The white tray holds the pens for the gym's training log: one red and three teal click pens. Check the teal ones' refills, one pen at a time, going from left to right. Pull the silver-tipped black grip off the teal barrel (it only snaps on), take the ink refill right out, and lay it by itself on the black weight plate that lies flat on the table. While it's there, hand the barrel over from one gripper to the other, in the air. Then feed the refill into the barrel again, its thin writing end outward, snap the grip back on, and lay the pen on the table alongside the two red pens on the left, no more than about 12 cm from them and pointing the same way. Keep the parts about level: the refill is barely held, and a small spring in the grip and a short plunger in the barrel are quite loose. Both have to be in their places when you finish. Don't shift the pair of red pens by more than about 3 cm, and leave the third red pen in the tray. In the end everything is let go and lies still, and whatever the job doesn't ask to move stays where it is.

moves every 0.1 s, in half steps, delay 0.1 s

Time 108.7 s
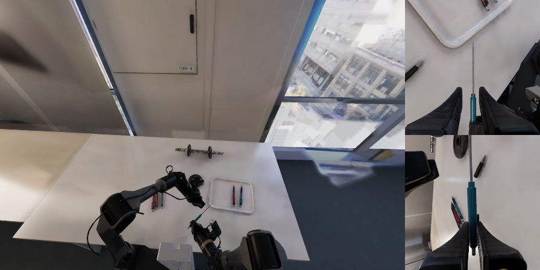C545 R490717311453548574534587465009 L501707328547586482561453436021

L514510493
L510510493
L506506494
L504502496
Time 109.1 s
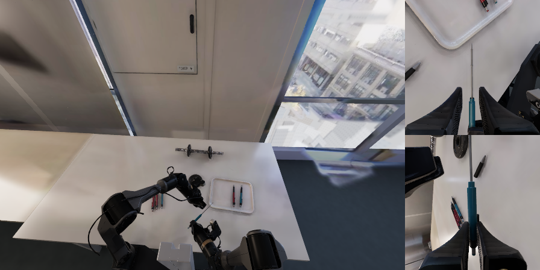C545 R490717311453548574534587465009 L502708327548586482561453436021

L504500496
L506498496
L504498496
hold
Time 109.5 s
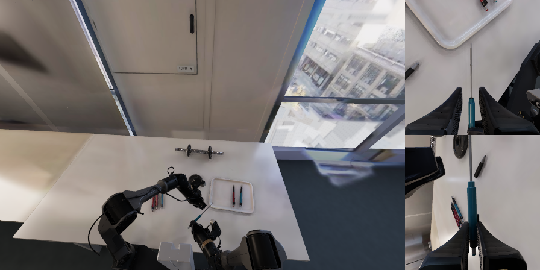C545 R490717311453548574534587465009 L502709327548586482560453436021

hold
hold
L517504511
L533510522
L550516533
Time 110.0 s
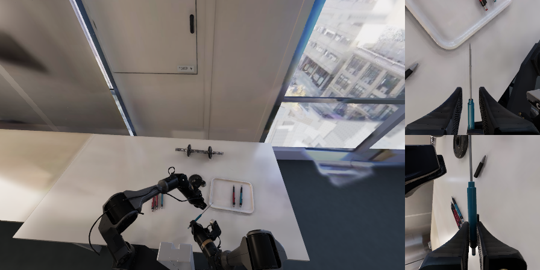C545 R490717311453548574534587465009 L504709327547586481560453435021

L556518537500498502500
L552524529
L541528519
L525524510
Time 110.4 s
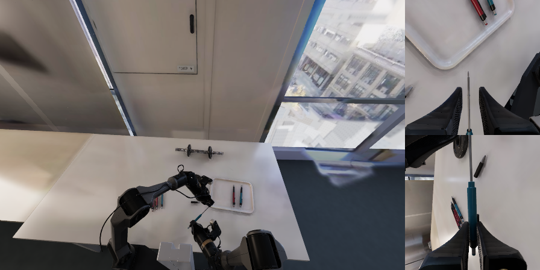C545 R490717311453548574534587465009 L514714332547586481560452436021

L514518507
L508510505
L506506506
L504502506502498500486
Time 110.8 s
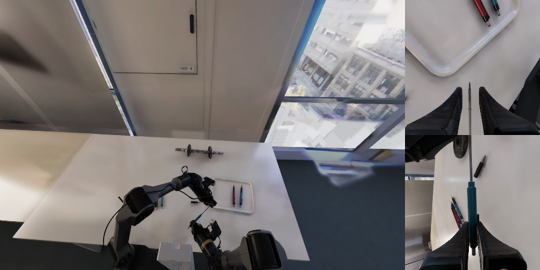C545 R490717311453548574534587465009 L515717332546586481561453436021

L502498506502498500486
L502496504502498500493
L502496504
L502496504
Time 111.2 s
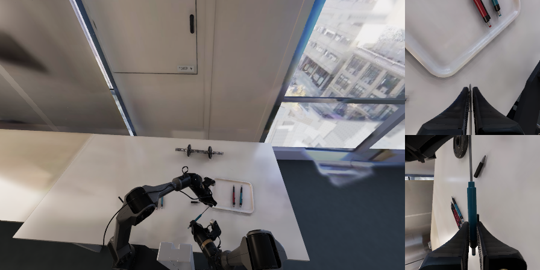C545 R490717311453548574534587465009 L515717332547586481561453436005

L500498504
L500498504
L500498502502500500495
L500498502502500500495
